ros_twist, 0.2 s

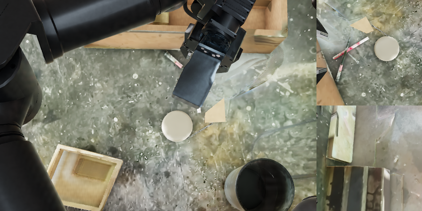R 565 -226 113, 95 16 -28, 16 -99 -2, 107. L 390 53 120, 1 -1 -100, 45 89 0, 49. Camera 154 192 842, 20 -7 -98, -1 -100 7

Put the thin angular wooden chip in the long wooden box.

right_twist: {linear: {x: 0.000, y: 0.000, z: 0.000}, angular: {x: 0.00, y: 0.00, z: 0.00}}
right_gripper: {position: 0.107}
left_twist: {linear: {x: -0.208, y: -0.126, z: -0.096}, angular: {x: 0.01, y: -0.01, z: -0.98}}
left_gripper: {position: 0.054}
